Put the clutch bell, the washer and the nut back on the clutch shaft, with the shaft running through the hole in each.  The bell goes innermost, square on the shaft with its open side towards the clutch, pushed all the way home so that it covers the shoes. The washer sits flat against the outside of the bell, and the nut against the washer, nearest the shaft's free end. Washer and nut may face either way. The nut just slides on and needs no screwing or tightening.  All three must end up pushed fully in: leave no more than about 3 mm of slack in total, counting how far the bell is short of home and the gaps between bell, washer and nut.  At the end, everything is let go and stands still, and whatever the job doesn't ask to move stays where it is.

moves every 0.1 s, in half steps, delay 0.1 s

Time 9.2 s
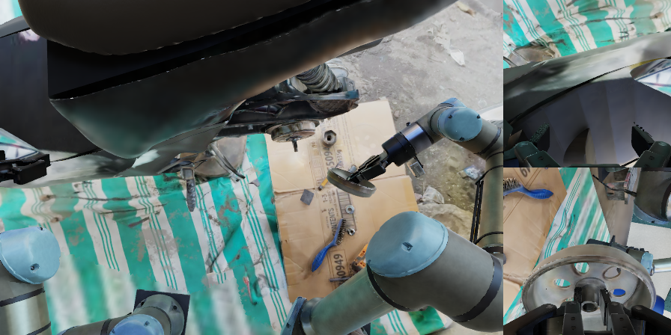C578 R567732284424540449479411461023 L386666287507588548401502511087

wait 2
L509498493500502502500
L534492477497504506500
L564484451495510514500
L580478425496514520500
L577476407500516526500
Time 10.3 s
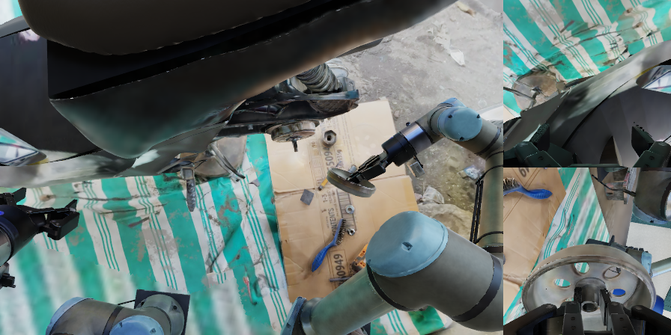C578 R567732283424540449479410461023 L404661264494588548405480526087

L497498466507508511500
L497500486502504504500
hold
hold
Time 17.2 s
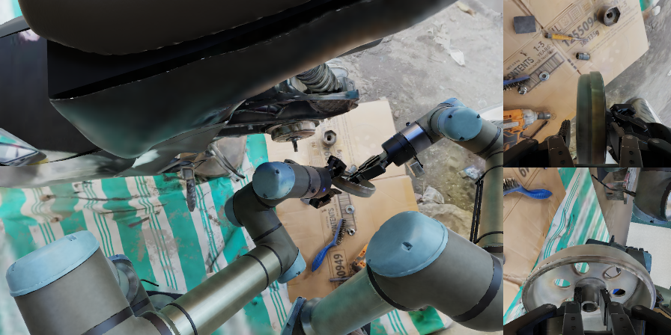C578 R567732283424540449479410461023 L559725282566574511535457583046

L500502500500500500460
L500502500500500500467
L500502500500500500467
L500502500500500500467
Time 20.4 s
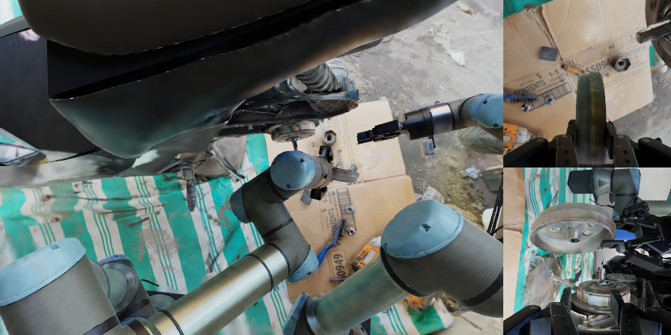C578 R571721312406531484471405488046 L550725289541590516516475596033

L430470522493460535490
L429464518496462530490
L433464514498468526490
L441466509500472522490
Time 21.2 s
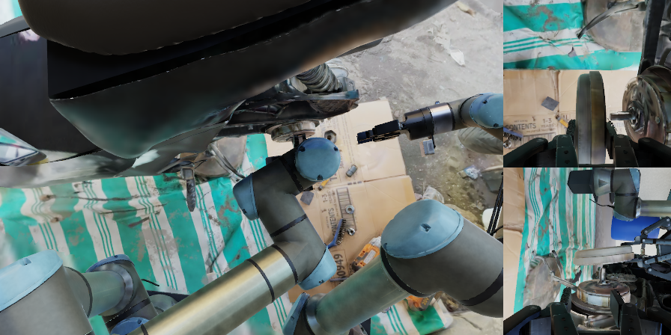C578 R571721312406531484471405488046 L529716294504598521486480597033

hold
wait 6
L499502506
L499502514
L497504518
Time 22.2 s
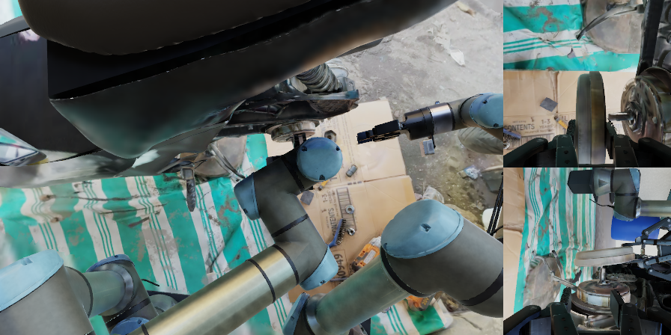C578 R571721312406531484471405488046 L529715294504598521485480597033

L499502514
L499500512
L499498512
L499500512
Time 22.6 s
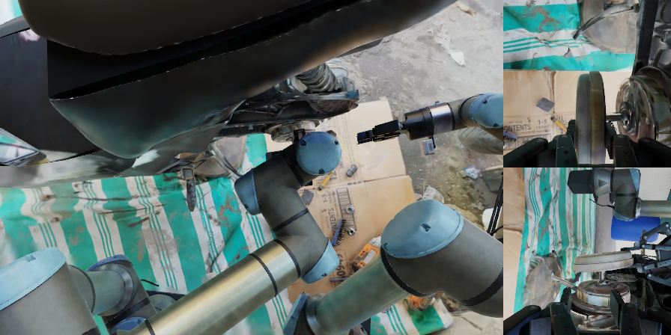C578 R571721312406531484471405488046 L529716297504598521485480597033

L497500510
L499500510
L497498510
L499500506
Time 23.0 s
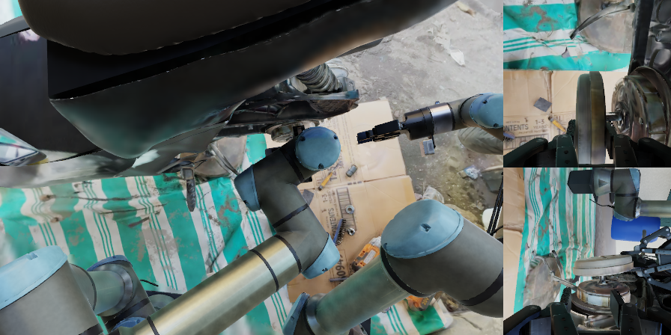C578 R571721312406531484471405488046 L529715299504598521485480597033

L499500506
L499500506
L499498508502500500490
L499498506
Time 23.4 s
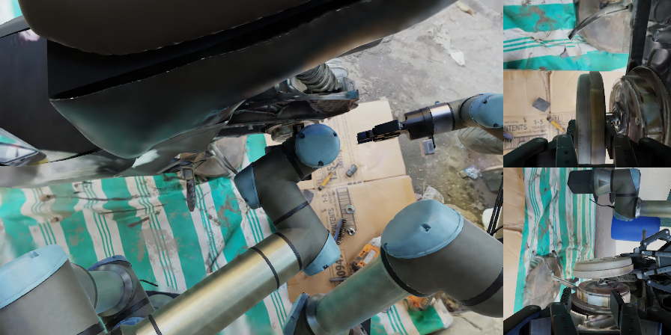C578 R571721312406531484471405488046 L529715300504598521485480597033

L499500506
L498500504502500500490
L498500504
L498500504
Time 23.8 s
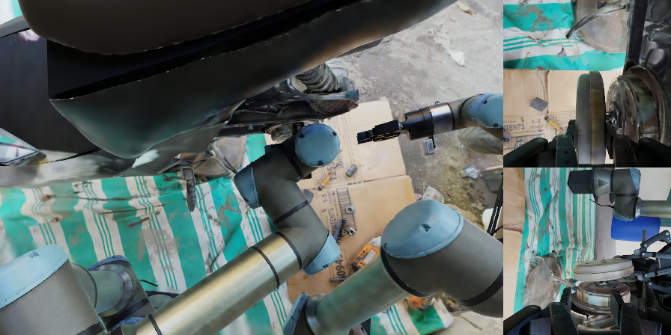C578 R571721312406531484471405488046 L529715301504597522485478597033

L498500504502502500490
L497500506
L497500506504500502490
L497500506
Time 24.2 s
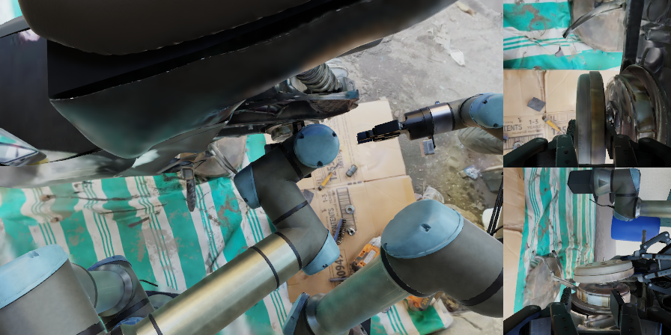C578 R571721312406531484471405488046 L529715302504597524486477596033

L498500504
L498500504
hold
hold
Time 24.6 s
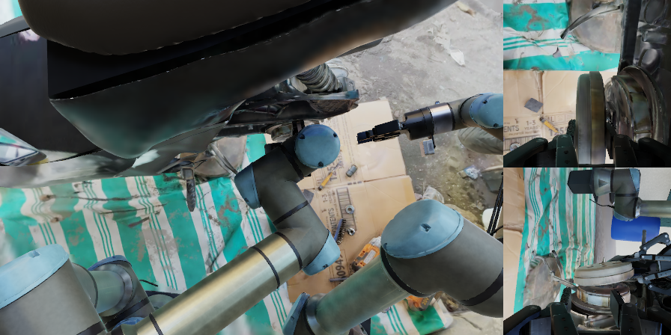C578 R571721312406531484471405488046 L528715303503597525486476596033

hold
hold
L498500500502500500514
L498500500502500500511
L498500500502500500511
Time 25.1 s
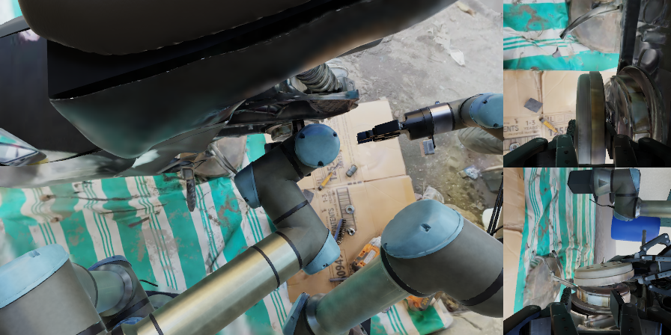C578 R571721312406531484471405488046 L528715303503597525486475596035

L500500498500500500507
L500488496
L499478492
L499468490
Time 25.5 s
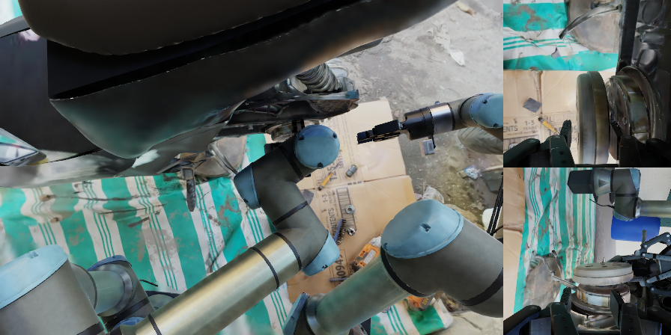C578 R571721312406531484471405488046 L528714303503597526486475596044

L499468490
L499468492
L499472492
L500484496
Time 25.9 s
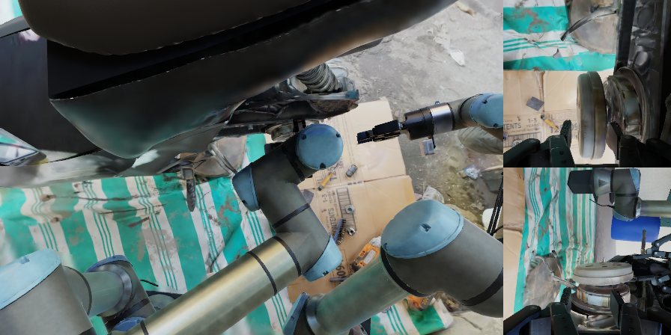C578 R571721312406531484471405488046 L528708301503597526486475596044

L500494498
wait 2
L500500498500500498500
L500500498503502492500
L500500494507504483500
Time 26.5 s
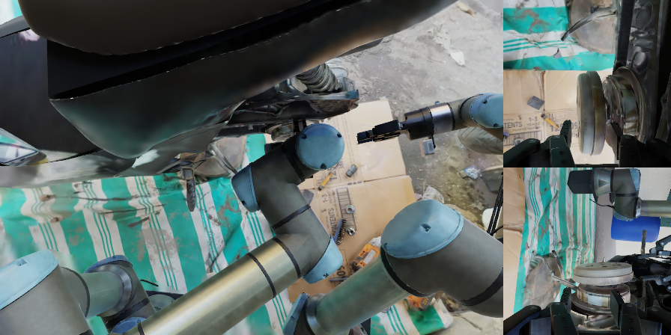C578 R571721312406531484471405488046 L528707301504596526486475596044

L495500490510506475500
L493496485511506469500
L488494479515508465500
L484490475517508464500
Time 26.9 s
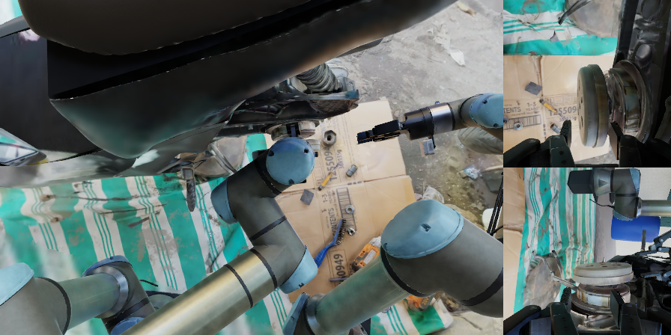C578 R571721312406531484471405488046 L528706299521592532484471594044

L476486472519510464500
L471482470517508464500
L469482468517508468500
L471484468516508473500
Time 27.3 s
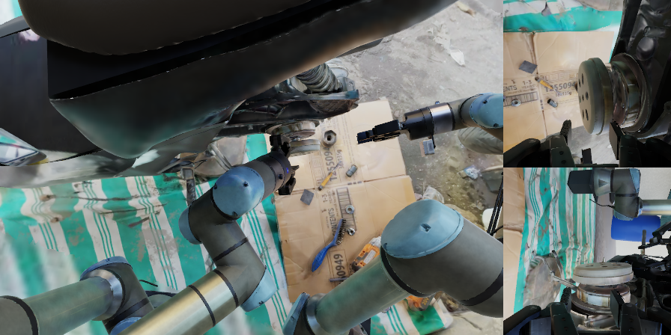C578 R571721312406531484471405488046 L523703294543581540482464592044

L474488474512506479500
L483492483507504487500
L491498493504502496500
hold
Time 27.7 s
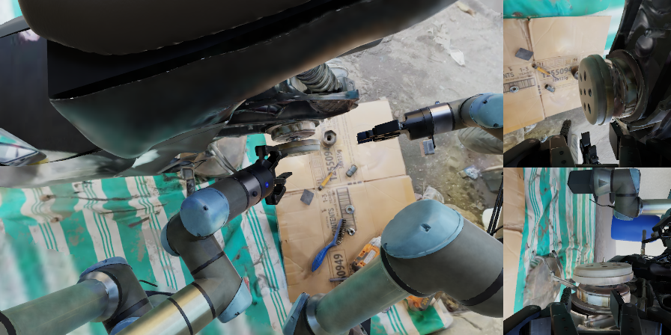C578 R571721312406531484471405488046 L519701290554572544480460589044

hold
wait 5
R500504498
R500512494504496498500
R499526488508492495500
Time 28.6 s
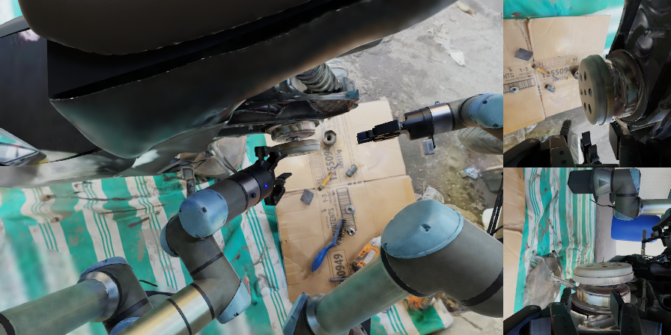C578 R571722312406531484471405488046 L519701289554572544481459589044

R499540484513490493500
R498554478517488491500
R498564474521484488500
R500574470523480484500
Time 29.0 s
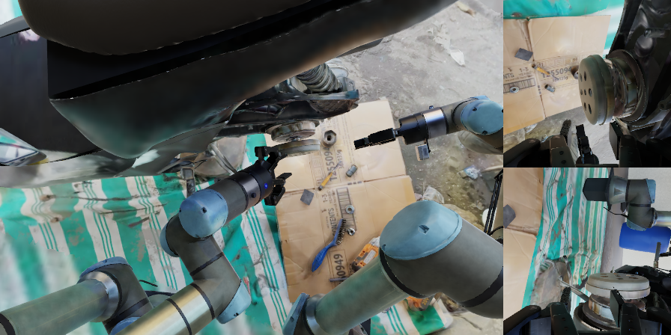C578 R570730309409537480467408478046 L519701289554572544481459589044

R501582468527478482500
R501588464529476482500
R503594462530474479500
R505598459530472477500
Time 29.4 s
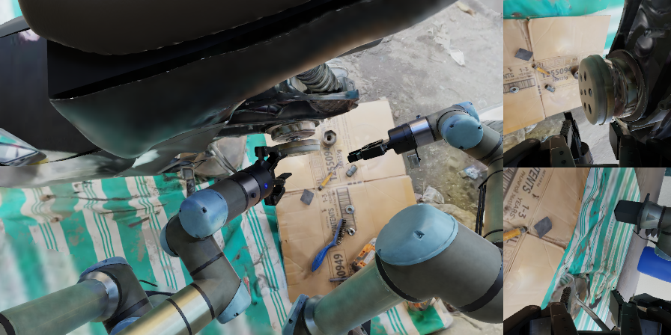C578 R571746303417551475462418458046 L519701289554572544481459589044

R509600457532470475500
R510598457532468475500
R512596457532466473500
R515592459532466473500
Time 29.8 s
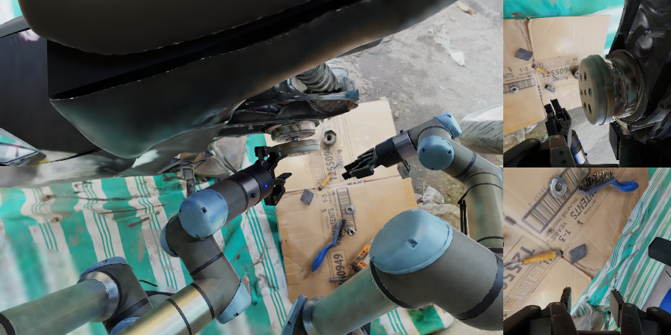C578 R572765295432568472461435435046 L519701289554572544481459589044

R517586458532466471500
R519578458530468471500
R519570458528468470500
R521562460528468470500
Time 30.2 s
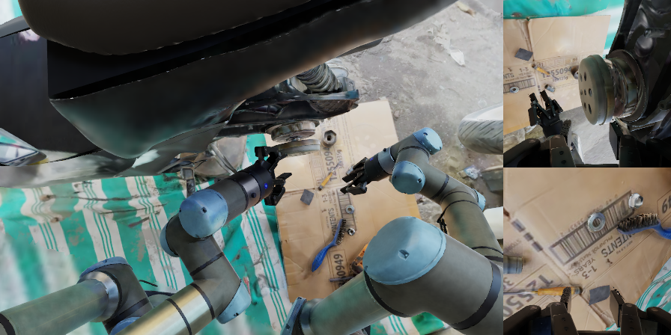C578 R575781287452584475467456416046 L519701289554572544481459589044

R521552462526470470500
R521540464524472472500
R521530464522474472500
R521522466520474472500
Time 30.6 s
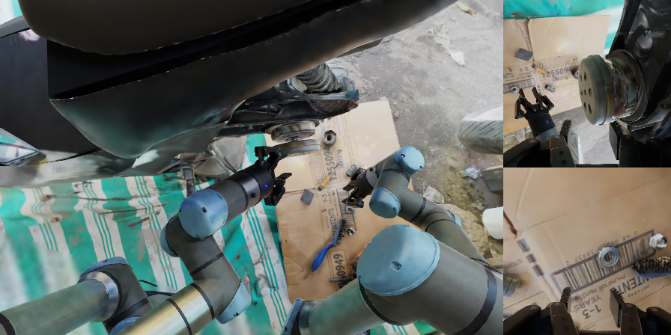C578 R579791280473595482478476406046 L519701289554572544481459589044

R519516466518476472500
R518508470514478475500
R516502473512482477500
R514498475510486479500
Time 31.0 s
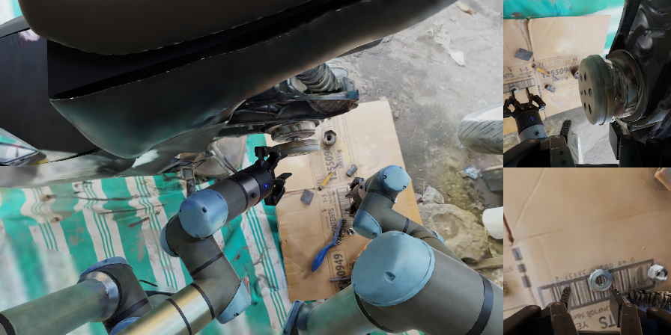C578 R583794274492599490490489401046 L519701289554572544481459589044

R510496477511488483500
R508494481509490487500
R507494487505492490500
R505496494503496494500
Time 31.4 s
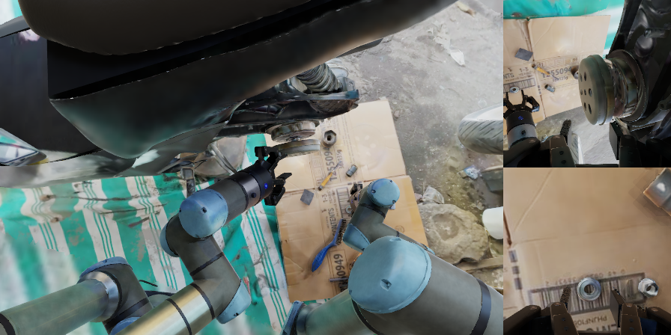C578 R584793270503600496496496400046 L519701289554572544481459589044

hold
hold
hold
hold
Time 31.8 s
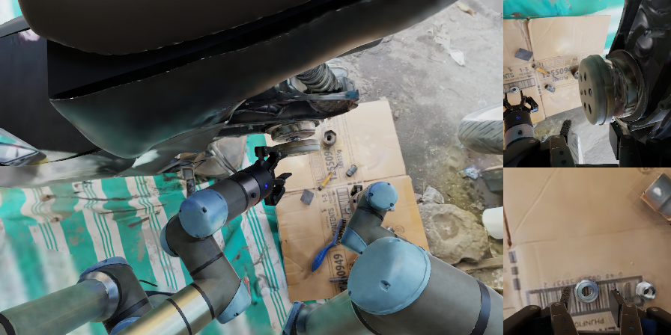C578 R585793269505600497498497400046 L519701289554572544481459589044

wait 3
R500512502500500500493
R502524504500500500493
R502532506498500500494
R502522504
R500514502
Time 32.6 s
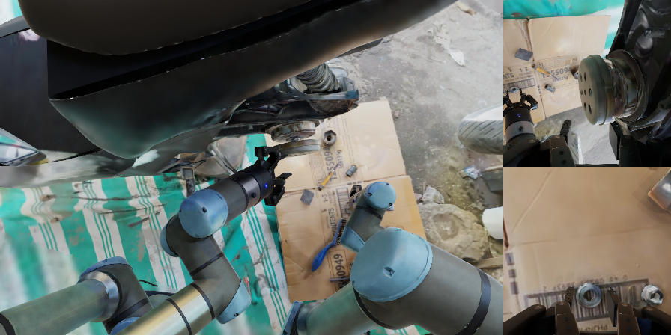C578 R585796270505600497498497400039 L519701289554572544481459589044

R500510500
R500512500
R500512500
R500508500
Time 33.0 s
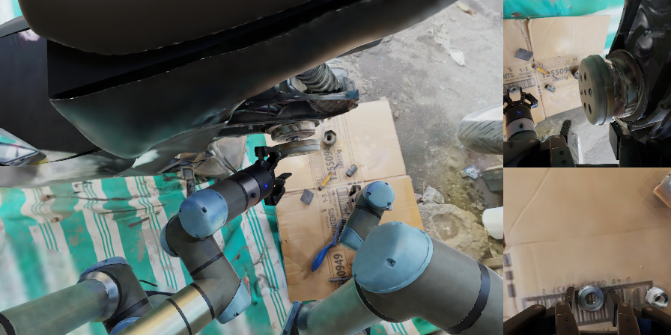C578 R585798270505600496498496400039 L519701289554572544481459589044

R500504500
R500502500500500500461
R500502500500500500461
R500502500500500500463
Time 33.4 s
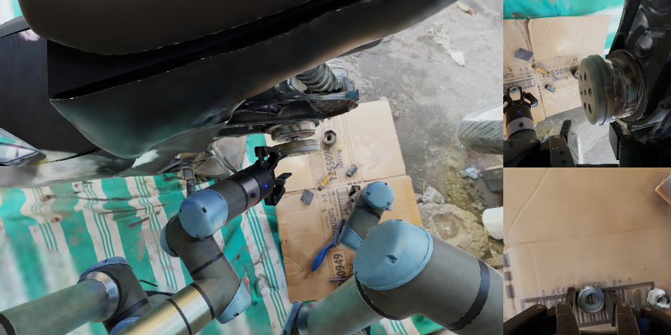C578 R585799270505600496498496400034 L519701289554572544481459589044

R500502500500500500469
R500502500500500500470
R500502500500500500469
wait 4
R500490498
R498478498
R498466500
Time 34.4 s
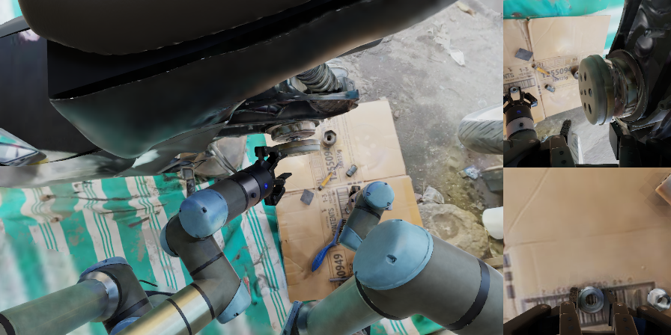C578 R585798270505600496498497400031 L519701289554572544481459589044

R498466502
R498466502
R498466502
R498470502
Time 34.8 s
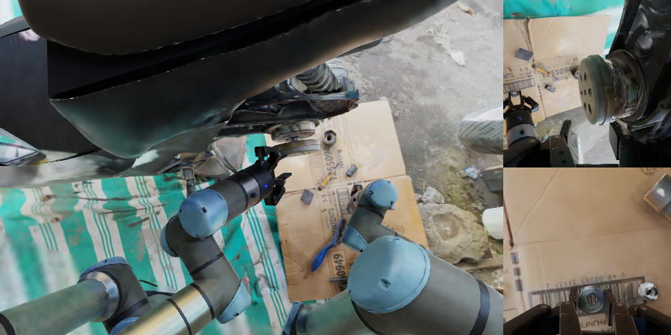C578 R585792270505600496498496400031 L519701289554572544481459589044

R500482502
R500494502
hold
hold
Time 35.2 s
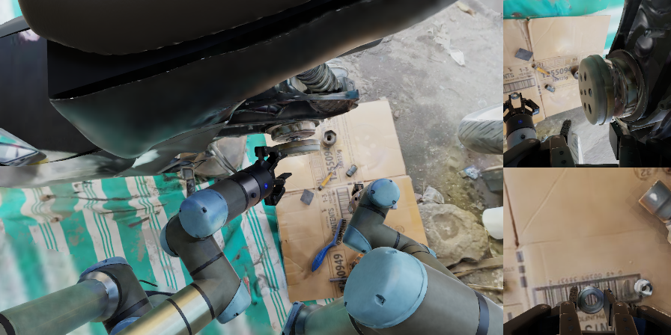C578 R585789271505600496498496400031 L519701289554572544481459589044

R500500504
R499500508504504498490
R497500516508510495490
R494500523512516495490
R493502531516520495490
R489500537521524492490
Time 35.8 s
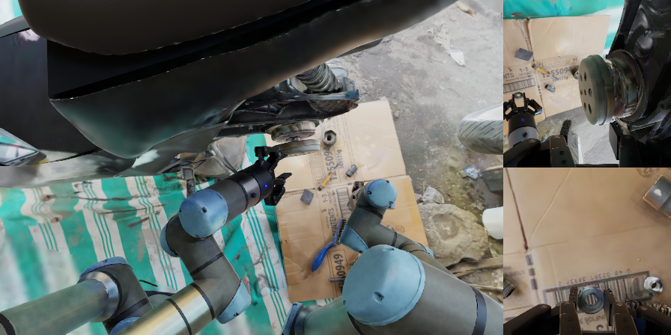C578 R585789274507600502490502400031 L519701289554572544481459589044

R488498543525528492490
R484494545528532494490
R480490548532534497490
R472486550536536499490
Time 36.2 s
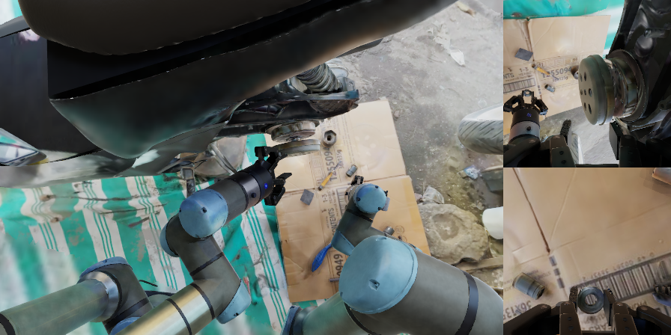C578 R582788282514598516473519406031 L519701289554572544481459589044

R468480553540538501490
R464474551541540505490
R462468547545540510490
R455462544547540514490
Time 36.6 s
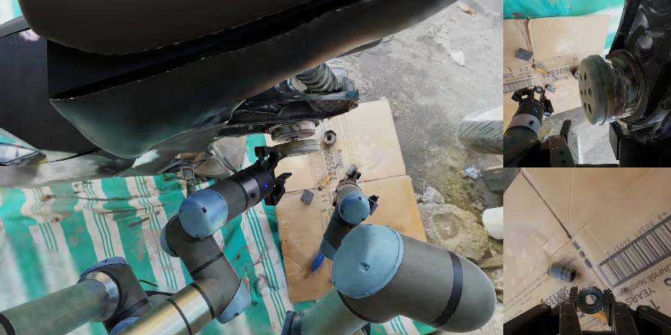C578 R577784292519591537451541423031 L519701289554572544481459589044

R451456540550538518490
R447448535548536522490
R444444527548534526490
R441440519549532530490
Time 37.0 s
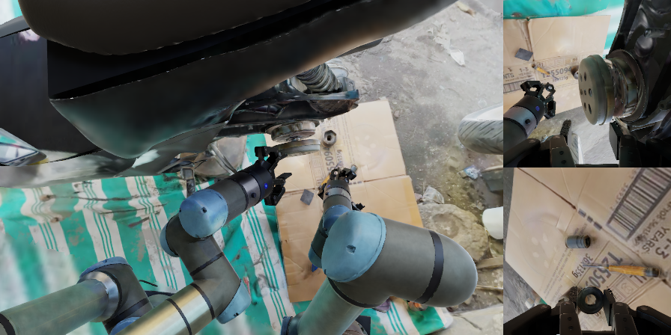C578 R568775300521578559430554454031 L519701289554572544481459589044

R441438511549528534490
R440436505549526536490
R440436499545522538490
R441436493543518539490
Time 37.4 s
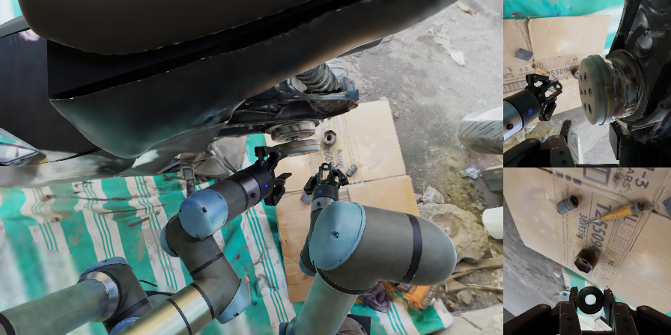C578 R557763302518560578413546484031 L519701289554572544481459589044

R447436486539514539490
R448438482537512539490
R452442478533510537490
R456448478531506536490
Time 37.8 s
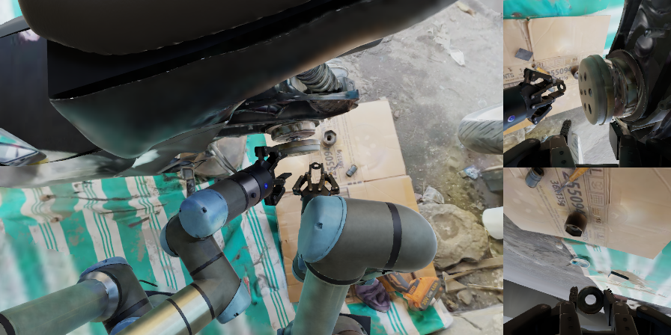C578 R547751300513542590403524503031 L519701289554572544481459589044

R464454477527504532490
R470462478522502526490
R474470482516502521490
R481478486511500515490
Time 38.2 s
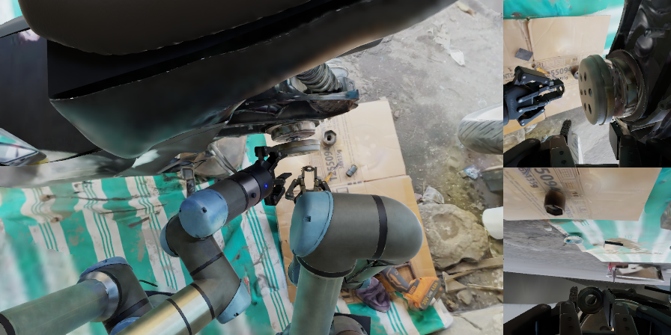C578 R540743296509528595400504508031 L519701289554572544481459589044

R489486491507500509490
R496494494
hold
hold
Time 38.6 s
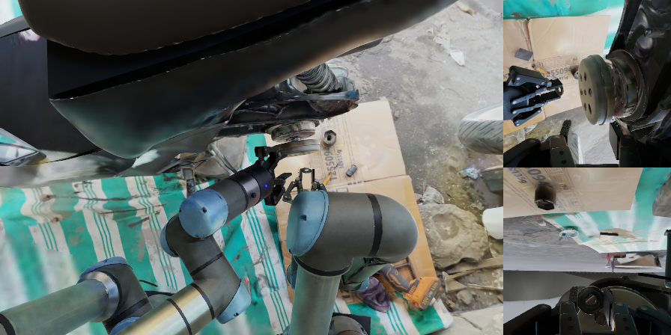C578 R538740294507525597400499508031 L519701289554572544481459589044

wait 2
R495492506506496501490
R482468520520488504490
R466442531537476505490
R458430528546470500490
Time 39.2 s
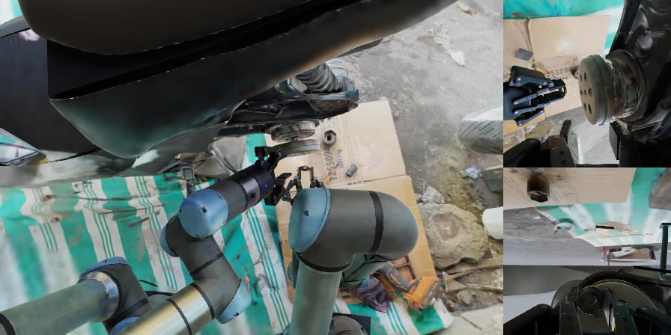C578 R536737296502517599400497503031 L519701289554572544481459589044

R459438513544470496490
R470458502532480495490
R488480499516490497490
R498496500
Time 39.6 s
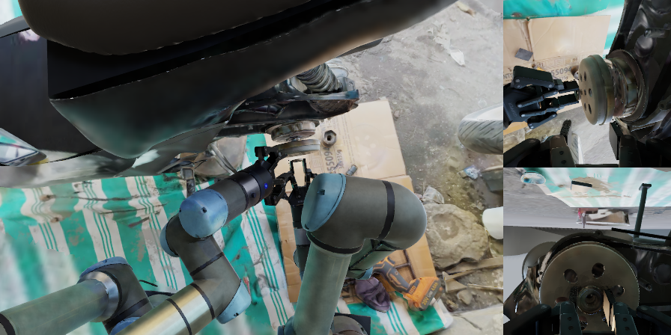C578 R529727298486493599401499486031 L519701289554572544481459589044

hold
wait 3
R500498504
R502496506
R503492508
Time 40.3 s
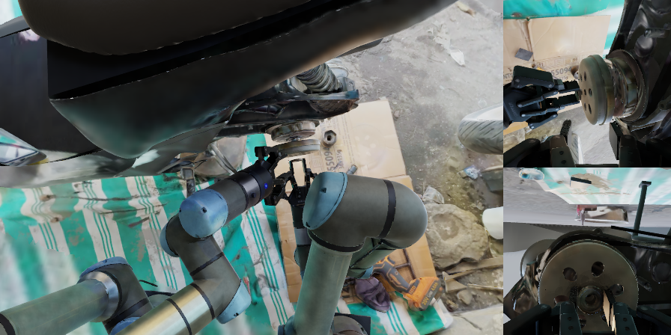C578 R529727299485492599401500485031 L519701289554572544481459589044

R502492506
R501494510
R499496512
R497496516
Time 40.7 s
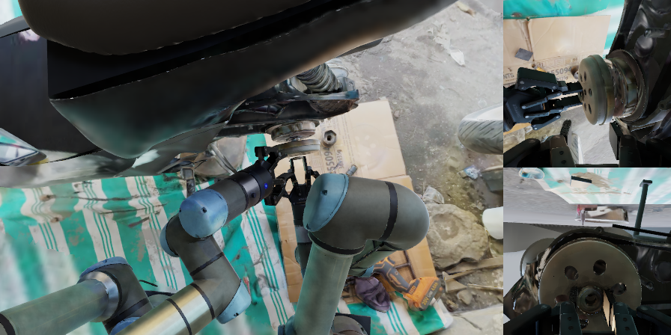C578 R530726300485492599401500485031 L519701289554572544481459589044

R497496514
R497496516
R499496514
R497498516
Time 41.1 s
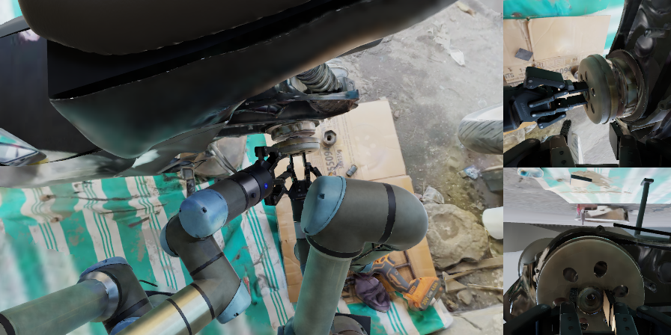C578 R529725303485492599401500485031 L519701289554572544481459589044

R499498514
R499498510
R501498508
R499498510
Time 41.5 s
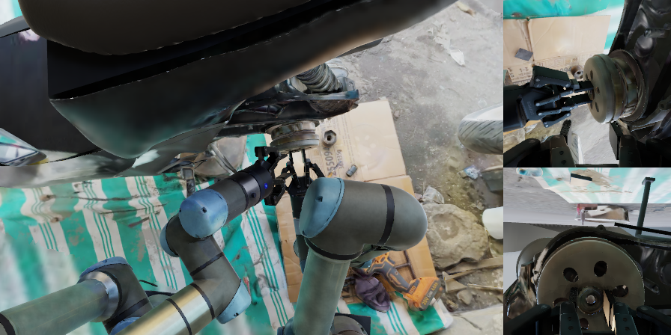C578 R529725305485492599401500485031 L519701289554572544481459589044

R499498512
R499498510
R499498508
R499498508
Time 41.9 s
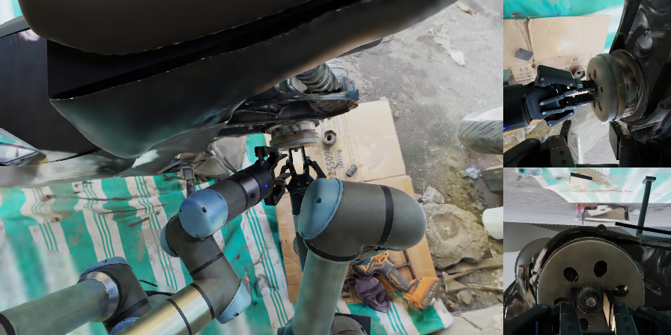C578 R529725307485492599401500485031 L519701289554572544481459589044

R499498508
R501498508
R500498506
R500498506
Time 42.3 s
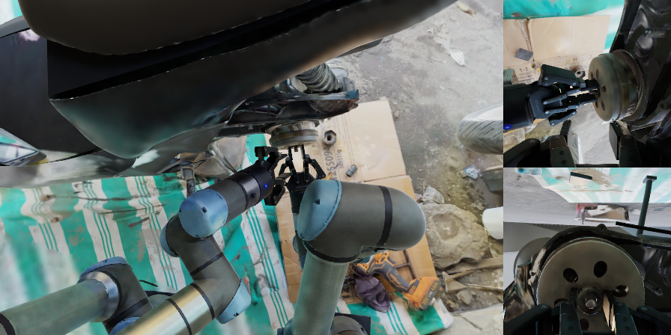C578 R528725308485492599401500485031 L519701289554572544481459589044

R500498504
R499498506
R499498506
R499498506
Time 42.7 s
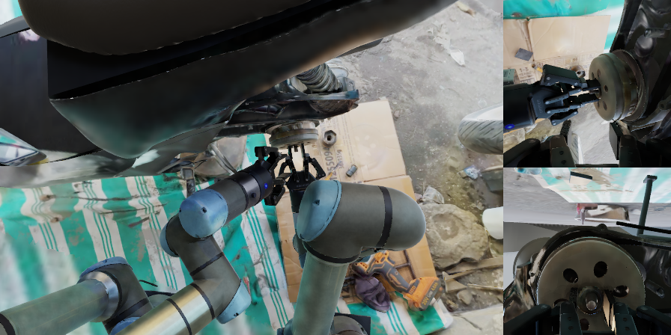C578 R528725309485492599401500485031 L519701289554572544481459589044

R500498506
R500498506
R500498506
R499498506
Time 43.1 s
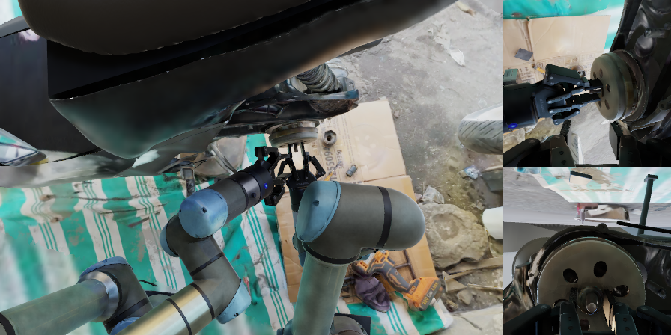C578 R528725310485492599401500485031 L519701289554572544481459589044

R500498506
hold
hold
hold
